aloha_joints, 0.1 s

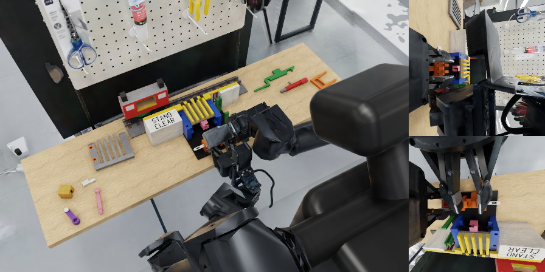R joints -42 -16 81 -95 48 76 63, 465 -43 141, 44 -4 -90, 90 1 44, 22. L joints -20 21 -77 -81 30 -21 64, 455 27 166, 100 0 -7, 0 -100 0, 36. Camera -75 335 1080, 50 -26 -83, -45 -89 0
[-0.357, 0.374, -1.346, -1.415, 0.519, -0.372, 1.123, 0.33, -0.727, -0.275, 1.412, -1.661, 0.835, 1.332, 1.101, 0.21]

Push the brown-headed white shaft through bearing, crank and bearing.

[-0.357, 0.374, -1.346, -1.415, 0.519, -0.372, 1.123, 0.35, -0.716, -0.270, 1.402, -1.653, 0.856, 1.326, 1.113, 0.00]
